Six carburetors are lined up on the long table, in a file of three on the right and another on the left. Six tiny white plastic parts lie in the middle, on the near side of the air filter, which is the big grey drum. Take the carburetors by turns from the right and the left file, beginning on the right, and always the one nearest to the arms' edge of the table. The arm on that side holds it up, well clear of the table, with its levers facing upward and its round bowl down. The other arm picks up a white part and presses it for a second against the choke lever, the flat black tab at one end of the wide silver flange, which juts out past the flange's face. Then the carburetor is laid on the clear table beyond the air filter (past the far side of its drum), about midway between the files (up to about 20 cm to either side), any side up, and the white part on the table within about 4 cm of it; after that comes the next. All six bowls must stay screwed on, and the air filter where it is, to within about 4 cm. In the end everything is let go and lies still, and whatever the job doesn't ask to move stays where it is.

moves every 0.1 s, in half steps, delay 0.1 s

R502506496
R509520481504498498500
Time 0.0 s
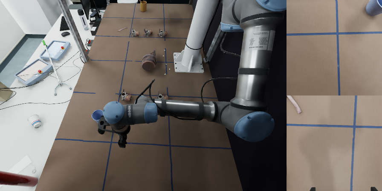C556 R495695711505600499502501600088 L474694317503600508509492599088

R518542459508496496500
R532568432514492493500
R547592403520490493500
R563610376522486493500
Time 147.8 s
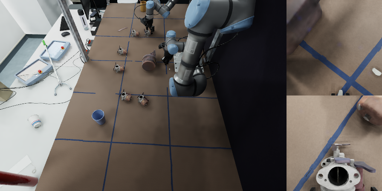C556 R514751639500600500445500583088 L552752512500600500583500556020

L502504498
hold
hold
hold
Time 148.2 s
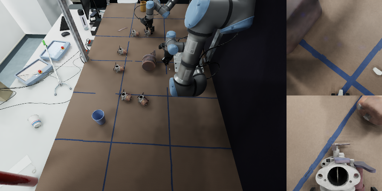C556 R515751639501600500445500583088 L552753511500600500583500556020

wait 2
R500482500
R500466500
R500432500
R500402502
R500392502
R500388502
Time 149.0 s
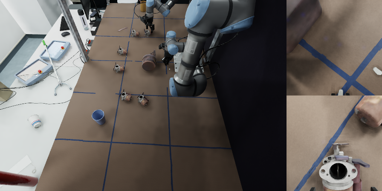C556 R514745639500600500445500583088 L552753511500600500583500556020

R500416502
R500442502
R500466502
R500482500
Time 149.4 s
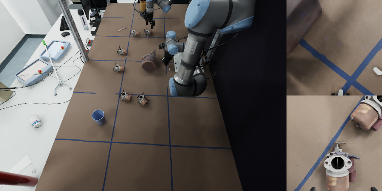C556 R514734639500600500445500583088 L552753511500600500583500556020

R500490500
R502494500
R502498502
R502500502
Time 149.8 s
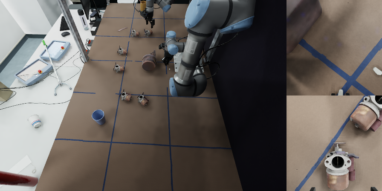C556 R514733639500600500445500583088 L552753511500600500583500556020

R500500502
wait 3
L500462502
L500394502
L500360500
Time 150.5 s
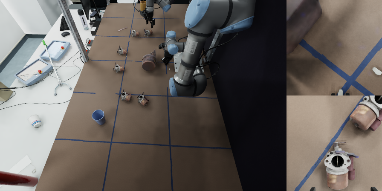C556 R515732639500600500445500583088 L552752511500600500583500556020

L500378498
L502412496
L502450496
L502476498
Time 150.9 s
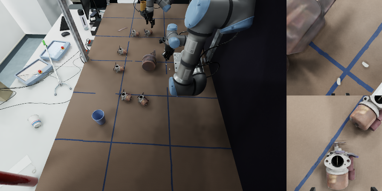C556 R514733639500600500445500583088 L552737511500600500583500556020

L500490498
L500496500
hold
hold
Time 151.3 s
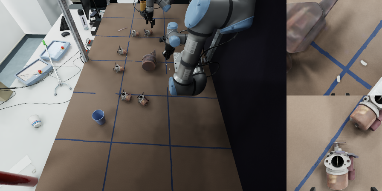C556 R514733639500600500445500583088 L552735511500600500583500556020

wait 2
R500508500 L500508500
R500516500 L500516500
R502528500 L500526500500498500500
R502536498 L500536498500496500500
R502536500 L502536498
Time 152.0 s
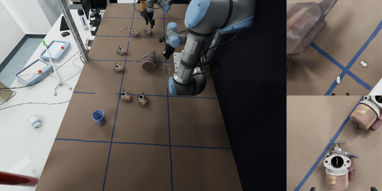C556 R514734639501600500445500583088 L552736512500600500583500556020

R502540500 L502540498
R502540500 L502540498
R500540500 L502540498
R500538498 L502538498
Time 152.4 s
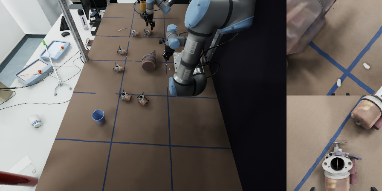C556 R515739639501600500445500583088 L552740512500600500582500557020

R500536498 L502536496
R500534498 L502534496
R500530498 L502532496
R500524500 L502526498
